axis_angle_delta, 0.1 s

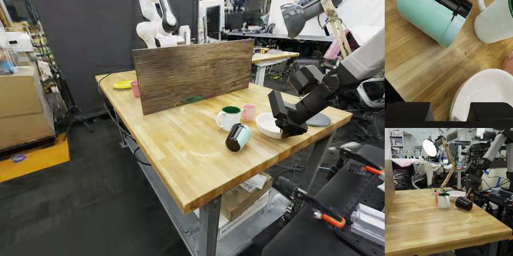R 356 -67 37, 55 9 -83, 70 -59 40, 11. Camera 94 503 387, 71 -50 -50, -58 -81 -2

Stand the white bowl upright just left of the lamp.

position: -0.2 0.1 -0.1; rotation: 0.29 0.96 -0.05 0.5; gripper: 5.1
